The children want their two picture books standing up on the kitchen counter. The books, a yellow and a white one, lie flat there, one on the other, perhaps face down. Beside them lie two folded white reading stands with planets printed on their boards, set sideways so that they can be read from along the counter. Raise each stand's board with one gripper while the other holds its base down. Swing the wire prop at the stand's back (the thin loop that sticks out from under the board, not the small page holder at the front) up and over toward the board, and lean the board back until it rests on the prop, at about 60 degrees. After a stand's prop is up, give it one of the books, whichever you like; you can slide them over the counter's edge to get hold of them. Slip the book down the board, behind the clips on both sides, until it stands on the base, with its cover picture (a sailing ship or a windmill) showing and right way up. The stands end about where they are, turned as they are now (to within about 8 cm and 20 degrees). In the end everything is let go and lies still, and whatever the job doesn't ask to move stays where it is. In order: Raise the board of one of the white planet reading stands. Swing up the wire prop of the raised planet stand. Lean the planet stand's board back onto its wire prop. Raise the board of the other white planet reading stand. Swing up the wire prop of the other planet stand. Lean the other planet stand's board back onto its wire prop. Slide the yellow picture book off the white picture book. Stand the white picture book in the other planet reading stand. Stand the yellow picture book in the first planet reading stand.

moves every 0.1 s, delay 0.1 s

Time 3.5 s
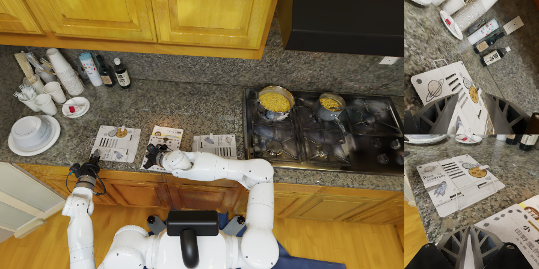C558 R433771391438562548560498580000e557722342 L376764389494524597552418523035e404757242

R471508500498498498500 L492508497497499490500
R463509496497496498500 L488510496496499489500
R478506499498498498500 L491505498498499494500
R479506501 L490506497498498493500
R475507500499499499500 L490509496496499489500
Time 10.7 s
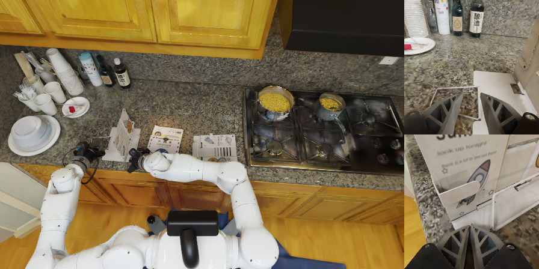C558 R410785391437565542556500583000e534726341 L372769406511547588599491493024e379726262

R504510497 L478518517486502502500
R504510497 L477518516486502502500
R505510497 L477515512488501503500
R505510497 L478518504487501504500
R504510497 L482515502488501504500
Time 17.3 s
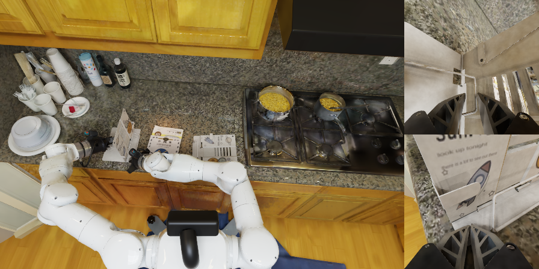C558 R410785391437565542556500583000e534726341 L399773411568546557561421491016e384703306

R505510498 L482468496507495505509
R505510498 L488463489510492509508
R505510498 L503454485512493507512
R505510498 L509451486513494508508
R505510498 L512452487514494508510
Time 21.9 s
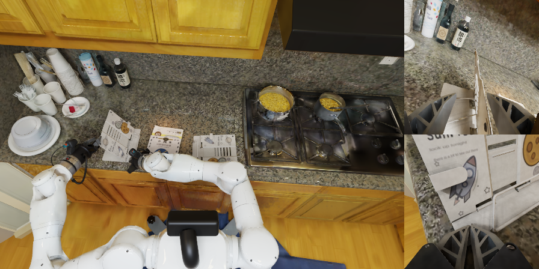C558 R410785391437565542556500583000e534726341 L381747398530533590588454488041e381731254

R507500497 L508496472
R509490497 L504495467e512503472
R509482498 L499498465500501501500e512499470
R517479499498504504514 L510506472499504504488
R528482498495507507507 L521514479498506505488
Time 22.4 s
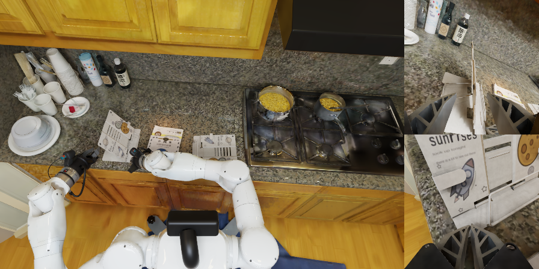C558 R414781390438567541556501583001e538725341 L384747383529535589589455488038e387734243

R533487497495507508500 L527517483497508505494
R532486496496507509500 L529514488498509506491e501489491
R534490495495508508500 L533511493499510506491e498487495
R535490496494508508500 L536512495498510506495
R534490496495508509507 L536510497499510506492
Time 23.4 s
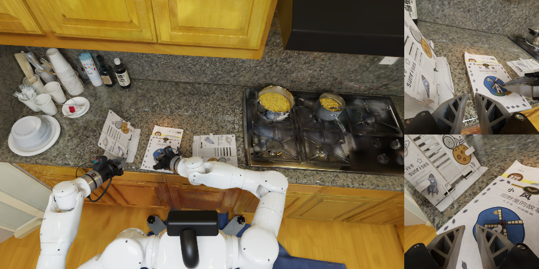C558 R448772387433556549572534560014e575734333 L416758377548547574588474459009e385727242

R534493496495509508505 L536507501499510505500
R534494495496509508505 L537507502499511505500
R534495495496508508500 L536507503499510505500
R533496495495508508505 L536506503500510505494
R534495496495509508505 L537505502500510504494
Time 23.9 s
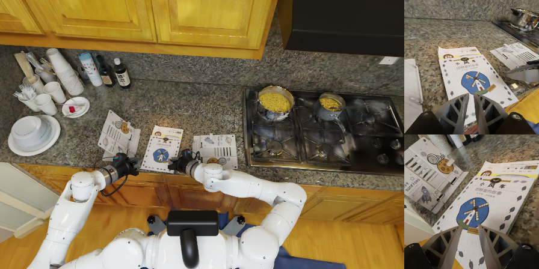C558 R465770384433551554574549545020e591736321 L434762378556553564581481445003e380723252

R533496495495508508500 L536506502500509504500
R533496495496508508505 L536506502500509505500
R533497496496509508505 L537506502499509505500
R533498495495509508500 L537506502500509504500
R532498495495509508500 L536507501500509504500
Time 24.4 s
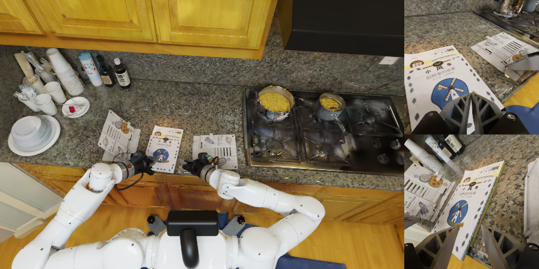C558 R482769382435546560571564529028e604734307 L453765380561558554572488432000e376715266

R533498495496509508500 L535508500499508504500
R532499494496509507500 L535508501500508504500
R532500495496509507500 L535510500500508504500
R531500494496509508500 L534511499500507504500
R533501495495509507500 L533510500500507504500
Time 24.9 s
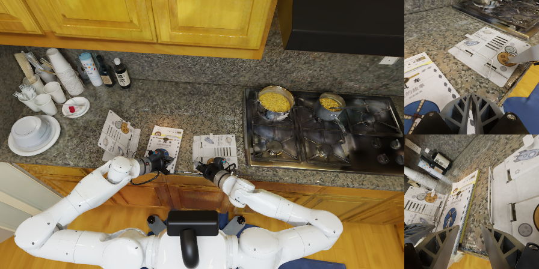C558 R498769380438542567564576512028e612728292 L471768381564562546562493422000e376706285

R532502495495509507500 L533511499500506504500
R532501495496509508500 L533512499500505504500
R531503494495509507500 L534511498500506504500
R533505494495510507500 L532511498501505503500
R535505493495510509500 L530511498501504502500
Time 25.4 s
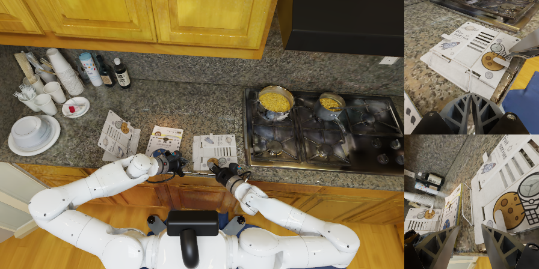C558 R514771377444540573553584495028e617718278 L489773380564566540554498416000e382698303

R530506493495509507500 L524510497500503502500
R530506494495509506500 L511504499e510491513
R531505492495510508500 Le504491504
R530506494495509506500 L498501501
R527506494495508506500
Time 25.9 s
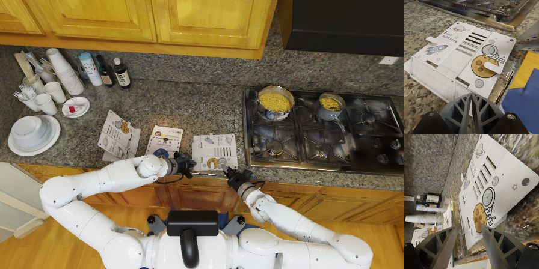C558 R530773374451539578538590479028e617708268 L497776379564567538551499414000e388695311

R527506494496509507500
R527508494496509505500
R519506497497506503500
R515503498498504503500
R514503497498504503500
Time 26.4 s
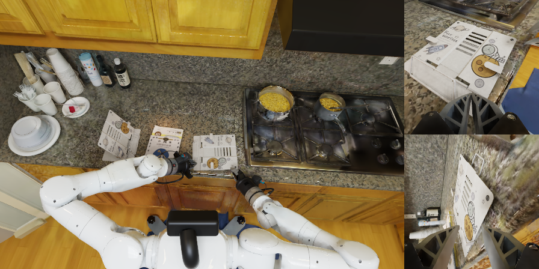C558 R540776372457539581526592469028e616702263 L497776379564567538551499414000e388695311

R515504497498505502500
R511503498498504502500
R510503499498503502500
R509502499499502502500
R510502499499503501500
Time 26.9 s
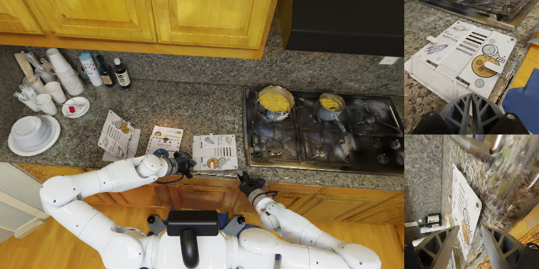C558 R545777371459540582520592465028e616700261 L497776379564567538551499414000e388695311

R510502498498503501500
R507501499
R504500500
R502500500
R502499500
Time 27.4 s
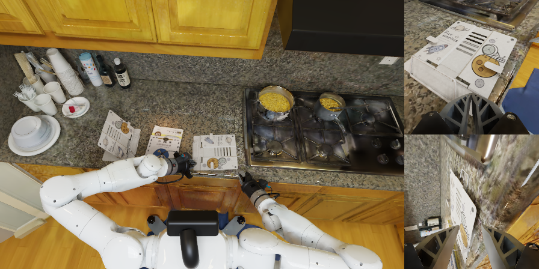C558 R548778370461541582517591463028e616699260 L497776379564567538551499414000e388695311

R502499500
R502499501
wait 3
R497506505 L499512500
R494512510500498500500 L499525500
R492513513500497500500 L498526498
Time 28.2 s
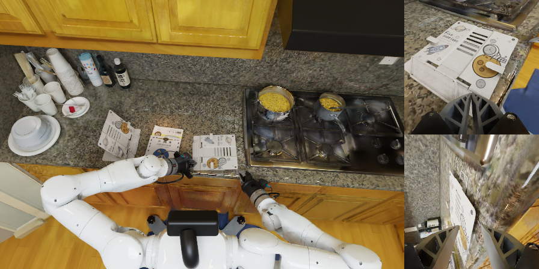C558 R548780371461541582517591463028e616700261 L497779380564566538551500414000e388695312

R495510514 L498518498
R495505513 L499512500e505496506
R495502511 L499511499e506493507
R496502511 L499510500
R497503511 L499509500
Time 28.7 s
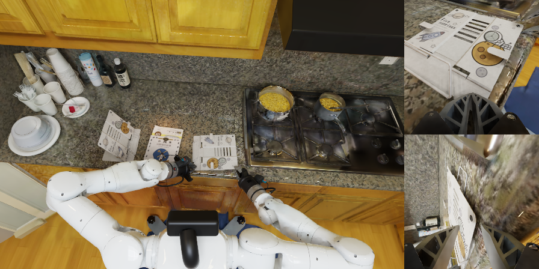C558 R545782377459540582518591464028e617707266 L497786380564567538551500414000e390696315

R500500500500500500500 L500500500
R500500500 L500500500500500500500
R500502500
R498501501
R500501500
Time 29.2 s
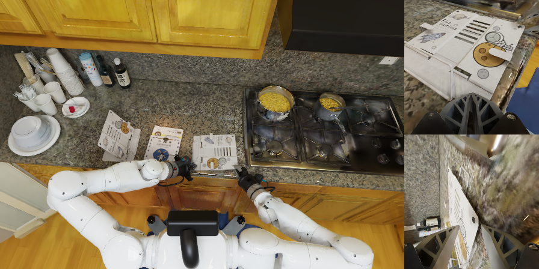C558 R544782378459540582518592464028e617707267 L497786380564566539551500414000e391696316

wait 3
R500500502 L500503499
R499500504 L500505500
R498500505499499500500 L499507499
R498500504 L498509499
R497497502500495494493 L498508498e506493505
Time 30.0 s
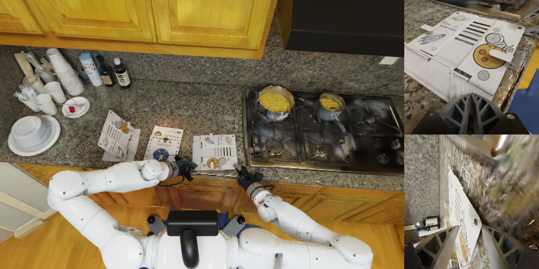C558 R544782380459541581519591464028e617708267 L498786381565565539551500414000e391696316

R495494499502491489493 L497508497e506491505
R495484500506489489491 L496508496
R493476500509487490494 L496508496
R490471501509486491500 L496508496
R489471501508486492500 L496508496
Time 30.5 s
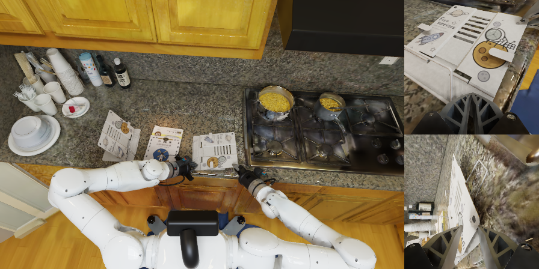C558 R542777379452543576540588476018e617706265 L498786381566564540551501414000e393694318

R487471502508485492500 L496508495
R485472501506484492500 L496508495
R483472501505484492500 L496508495e504494502
R481472501504484493500 L496508495e504494503
R478473501502485492500 L496508495
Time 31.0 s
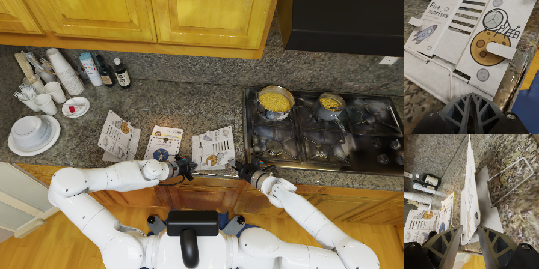C558 R535765378438545564557582497018e617705265 L498786382566564540551501414000e393693318

R475473501502485491500 L496508495
R471472501502489488500 L497508495
R469474501503493485500 L497508495
R463474498504493485500 L497508495
R461477497504493485500 L497508494
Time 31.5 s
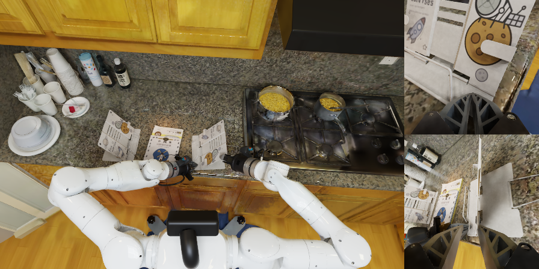C558 R524754379440559554575566510018e617711277 L498786382565564540552501414000e393693318

R460482496503493484500 L497508494
R459485495503493484500 L497508494
R459489495502493484500 L497508494
R460493496501493485500 L497508494
R474496486500495492504 L497508494
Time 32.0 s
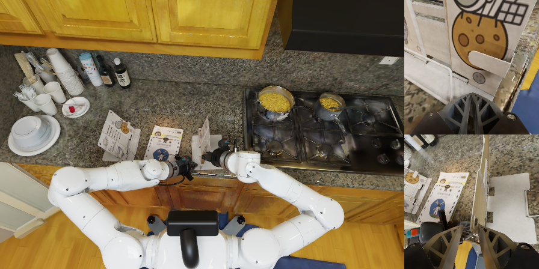C558 R507747378456573552590539520018e609718305 L498786382565564540552501414000e393692318

R490498476 L497508494
R513501481 L497508494
R530502490e522490463 L497508494e503496502
R527502497e517490469 L497508494e503496502
R523509504500502496500 L497508494
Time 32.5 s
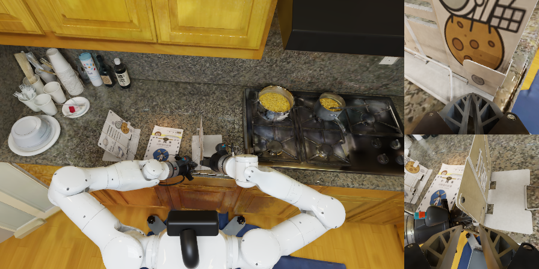C558 R509747372458575551591536523021e609715305 L498786382565564540552501414000e394692318

R524516509500502494500 L497508494
R527518513500502494500 L497508494
R526519515500503495500 L497508494
R526519517500503495500 L497508494
R525519515499503494500 L497508494
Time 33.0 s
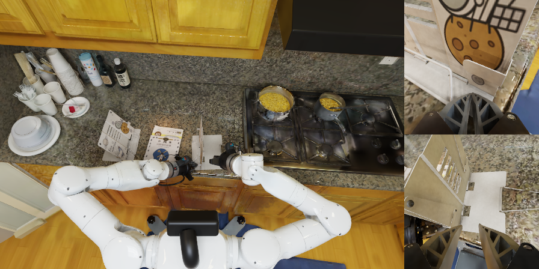C558 R522754378467578553594527520021e612715299 L498786382565564540552501414000e394691319

R525519517499503494500 L497508494
R524519518500503494500 L497508494
R522518517500503495500 L497508494
R521519516499502495500 L497508494
R523520518499503495500 L497508494
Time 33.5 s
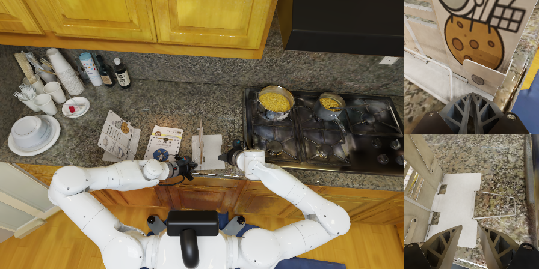C558 R535763387478581555598516515021e612717299 L498786382565564540552501414000e394691319

R522519517500503495500 L497508494
R522519516500502495500 L497508494
R521518515499502495500 L497508494
R518516513499502495500 L497508494
R513512510500502497500 L497508494
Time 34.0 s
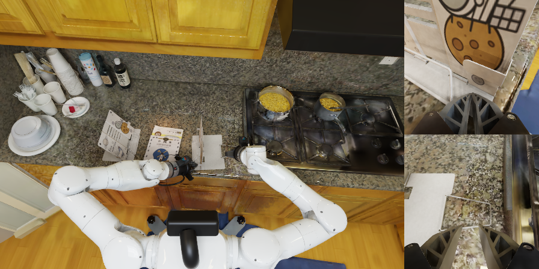C558 R547772396489582555599507510021e611719300 L498786382565564540552501414000e394691319

R510510507500501498500 L497508494
R509508506499501498500 L497508494
R507508505499500498500e499496503 L497508494
R506506504500500498500e500495502 L497508494
R506505503 L497508494
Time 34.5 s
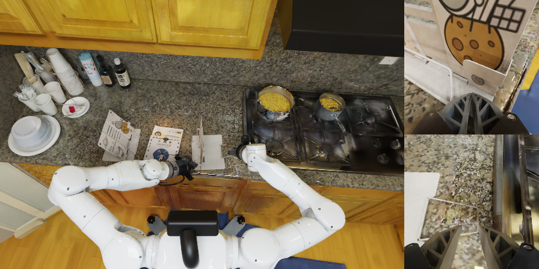C558 R552776400494583555600502508021e611719301 L498786382565564540552501414000e394691319

R506504503500501499500 L497508494
R507504503 L497508494
R506505503500501498500 L497508494
R504505501 L497508494
R500503500 L497508494
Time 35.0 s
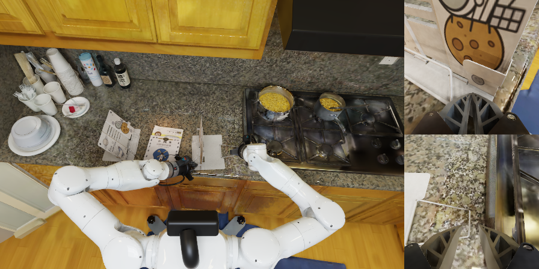C558 R555778402496583556600500506021e611719302 L498786382565564540552501414000e394691319

L497508494
L497508494
L497508494
L497508494
L497508494
L497508494
L497508494
L497508494
L497508494
L497508494
L497508494
L497508494
R499509504500498500500 L497508494
R497518508500497500500 L497508494
R499518506 L497508494
R500511503499499500500 L497508494
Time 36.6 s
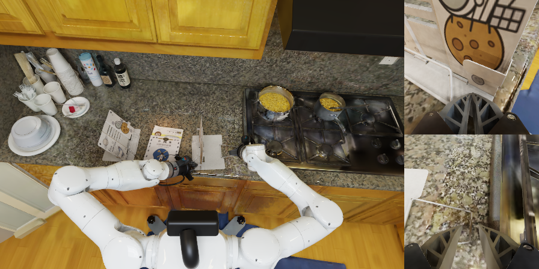C558 R554783404495583556600500509021e610721303 L498786382565564540552501414000e394691319

R501507502 L497508494
R501507500 L497508494
R500506500 L497508494
R501505500 L497508494
R501504499500500500479 L497508494
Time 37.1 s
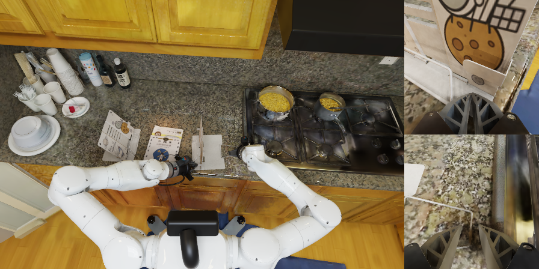C558 R554786405495583556600500510021e609722303 L498786382565564540552501414000e394691319

R501504498499500500479 L497508494
R500504497499500500491 L497508494
R500504497 L497508494
R500504497e501495500 L497508494
R500504497e501495500 L497508494
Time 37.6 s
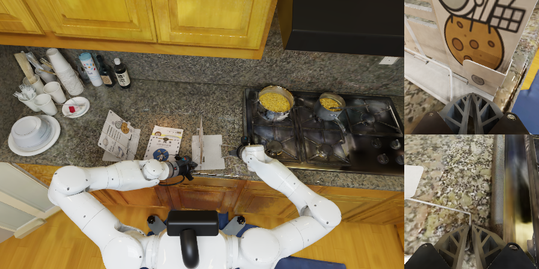C558 R554786406495582557600499510003e609722303 L498786382565564540552501414000e394691319

R499492496 L497508494
R497480496 L497508494
R492471499 L496508495
R487468501 L496508495
R482469500500499505497 L496508495
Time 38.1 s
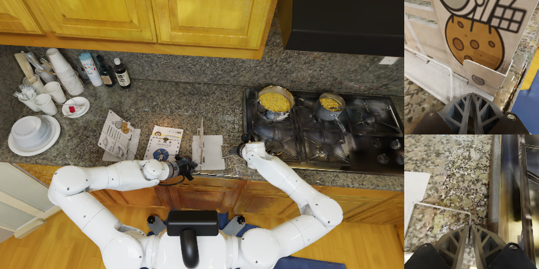C558 R554779404496583555600499509003e609719304 L498786382565564540551501414000e394691319

R478471500500498509497 L496508495
R475476499500498515498 L497508495
R473479497499499519497 L497508495
R471483496499499520497e505494492 L497508494
R470487496499499519497e504496492 L497508494
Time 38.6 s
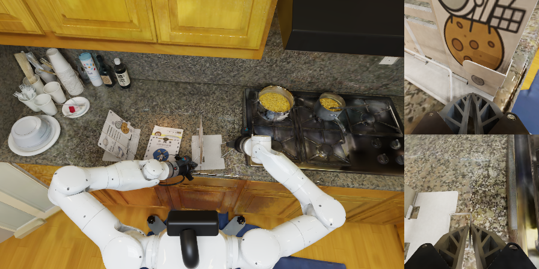C558 R543766405477580555597521509003e610716303 L498786382565564540552501414000e394691319

R471493495498500519497 L497508494
R470496495498499519498 L497508494
R470501496498499519498 L497508494
R470504496498500519497 L497508494
R472508496498500518497 L497508494
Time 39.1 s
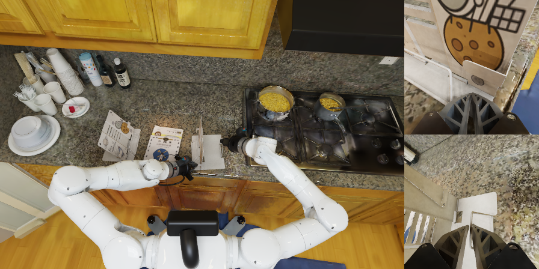C558 R527762404450568554584554510003e611717300 L498786382565564540552501414000e394691319

R474511496498500518497 L497508494
R475516496498500517498 L497508494
R476519497498500515498 L497508494
R478523497498499509498 L497508494
R480526497499500504498 L497508494
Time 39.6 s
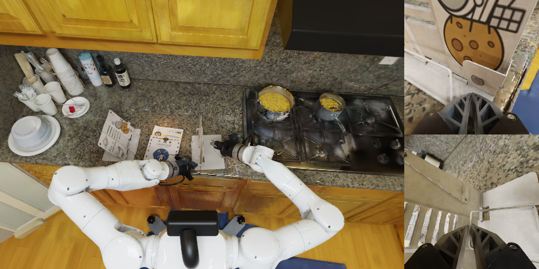C558 R513767403432550553563577509003e611723299 L498786382565564540552501414000e394691319

R490518497499500501514 L497508494
R499509497498500500513 L497508494
R503503500499500500510 L497508495
R502501501 L497508495
R502501500 L497508494
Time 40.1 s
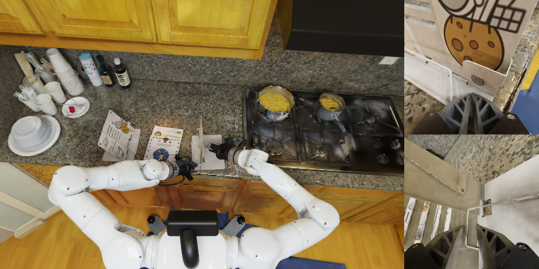C558 R509772402430549552561579508015e610726301 L498786382565564540552501414000e394691319

L497508494
R511490499500500499500 L496508495
R520481499500500498500 L497508494
R518464494502501492510 L497508494
R509454485502501488510 L496508495
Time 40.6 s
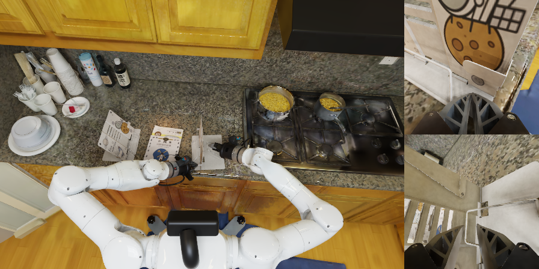C558 R514768402432552552564576507017e611723299 L498786382565564540552501414000e394691319

R500446479503500487514 L496508495
R501450478503500485510 L497508495
R492453476503499485510 L497508494
R483456476503500485506 L496508494
R472465476502499486500 L496508495
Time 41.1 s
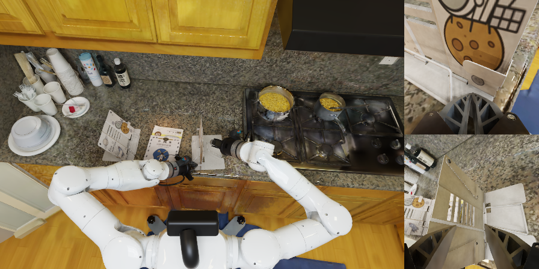C558 R516744392449566555582557507037e612713300 L498786382565564540551501414000e394691319

R467473478502498488500 L497508495
R478487487501499494500 L497508495
R491496495 L496508494
L496508494
L497508495
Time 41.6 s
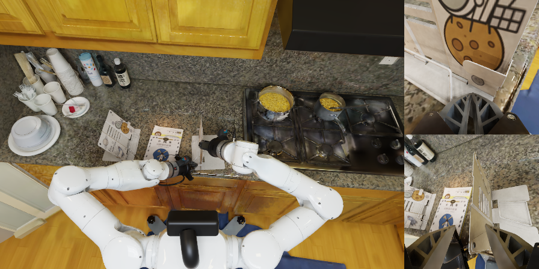C558 R507735385458571556589545509038e606708311 L498786382565564540551501414000e394691319

L497508495
L496508495
L496508494
L497508494
L497508495
L496508495
L496508495
L497508494
L497508494
R500512503 L496508494
R500523505 L496508494
R509524504 L496508494
R517518504 L496508494
R525511504 L496508494
R529509502 L496508494
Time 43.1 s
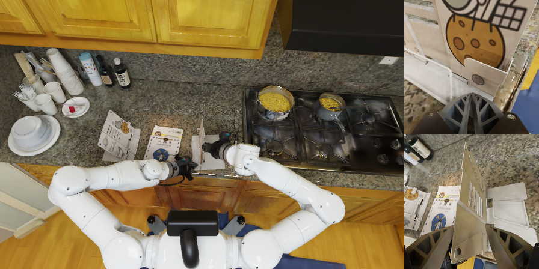C558 R511744387457571556588546510039e608711307 L498786382565564540551501414000e394691319

R530508502 L496508494
R529509502 L496508494
R524508502 L496508494
R520507502 L496508494
R516506502 L496508494
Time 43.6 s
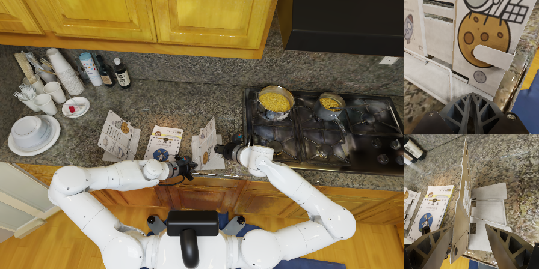C558 R523748388457571556589545510039e614712296 L498786382565564540552501414000e394691319

R515506502 L496508494
R509504502 L496508494
R506502502 L496508494
R497490499 L496508494
R490479495 L496508494
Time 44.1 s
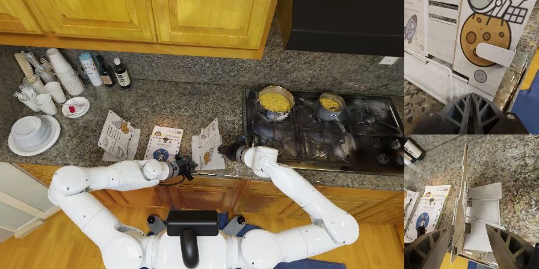C558 R527749387457571556588546509039e615712292 L498786382566564540551501414000e394691318

R488468493501498506500 L491494491497500502514
R490466491501495513500 L487480488497500503506
R498473496501497514500 L482477501498497503525
R499481499501498513500 L477480514499494502522
R498486498500498512500 L474485517499494503514
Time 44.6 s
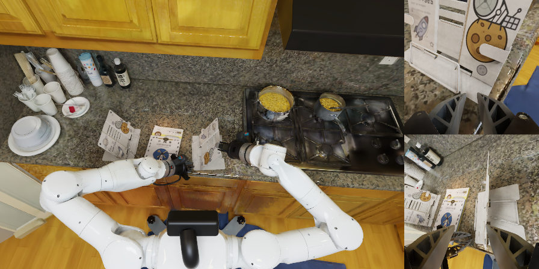C558 R522736384444563554579559513040e616710288 L491781380561569539554499416021e391688313

R498486498500498512505 L479489524498494502527
R497485498500498512505 L484491531498493502526
R498486498500498512500 L484491534498493502514
R497486498500498512500 L488492535498494502520
R497486498500498512500 L490494537499494502519
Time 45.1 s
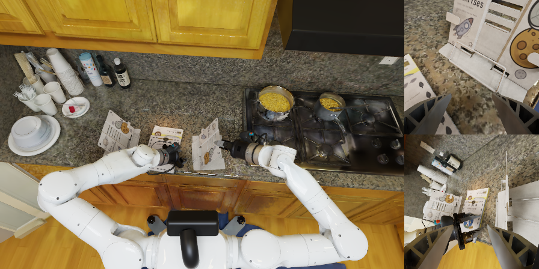C558 R519728382429549551563576517043e617710281 L481777393553573542564498423059e392685312

R497486497500497512500 L492495537499495501510
R498487498500497512500 L492497536498495501506
R498487498500498512500 L492498537498494501505
R498488498500498512500 L493498537499495501500
R499493499500499506500 L493500537499495501500
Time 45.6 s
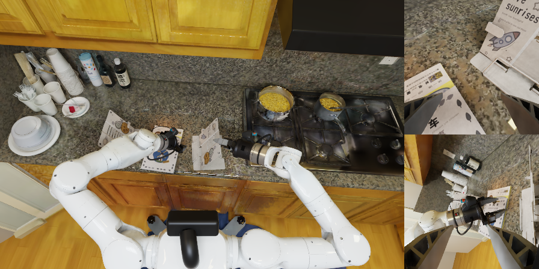C558 R517721380417531547544588520043e617710277 L476776412547576545571497430077e399684321

L493501537499495501500
L493502537499496501500
L491503537500496501500
L490503535500496501500
L492504529500496501500
